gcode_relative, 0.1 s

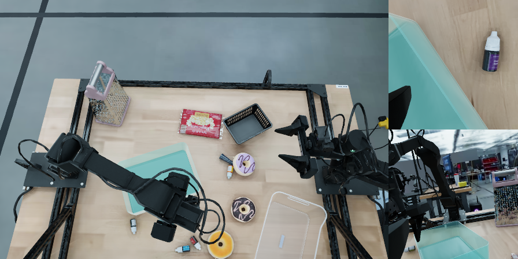R 32 -225 232, 3 98 18, 99 0 -15, 80. L -134 80 107, 14 -13 -98, -95 25 -17, 80. Camera -292 20 1024, 42 1 -91, 2 -100 0

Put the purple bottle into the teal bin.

T2 G91 G1 X-4.6 Y0.2 Z-5.9 A1.3 B-0.8 C-1.0 S79.8
